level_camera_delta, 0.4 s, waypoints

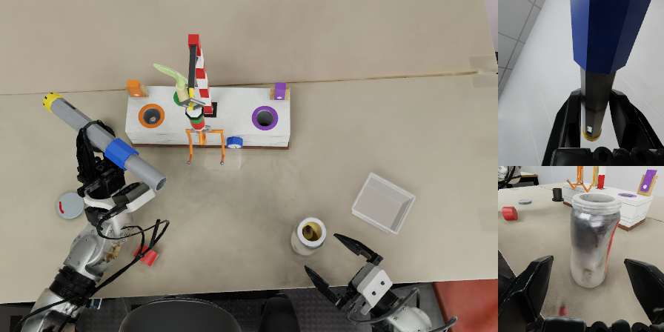R 128 860 107, -72 15 68, 69 0 72, 70. L -221 671 255, -1 -79 62, 59 50 64, 25. Camera 924, 0 96 29, 100 0 0

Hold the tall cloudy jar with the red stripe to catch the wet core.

R521458463501501510501 L509505512471512478475
